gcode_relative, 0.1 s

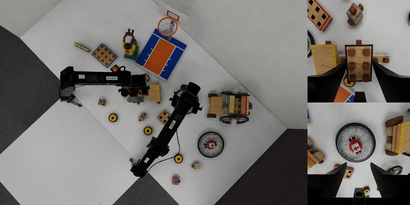R 439 -231 98, 6 -14 -99, 42 -90 16, 68. L 303 13 56, -2 -26 -97, -75 65 -15, 69. Camera 244 -179 1233, 8 7 -99, 71 -70 0

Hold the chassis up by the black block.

T1 G91 G1 X0.0 Y0.0 Z0.0 A0.0 B0.0 C0.0 S67.0
T2 G91 G1 X0.0 Y-0.2 Z-2.3 A0.0 B0.0 C0.0 S68.3
